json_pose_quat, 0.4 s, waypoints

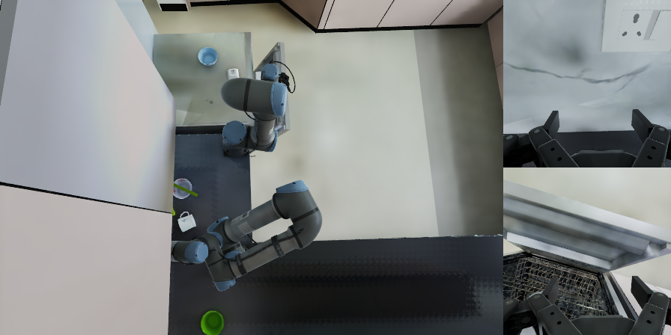R -203 -594 828, -8 -5 -100, -32 95 -2, 88. L 374 222 1161, 85 -2 -52, -2 -100 2, 88. Camera -76 141 2418, 0 -20 -98, -100 2 0
{"right": {"position": [-0.203, -0.594, 0.828], "rotation": [0.045, 0.160, -0.986, 0.016], "gripper": 0.088}, "left": {"position": [0.374, 0.222, 1.161], "rotation": [0.012, 0.873, -0.004, 0.488], "gripper": 0.088}}

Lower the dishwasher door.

{"right": {"position": [-0.221, -0.563, 0.818], "rotation": [0.050, 0.084, -0.995, 0.004]}}
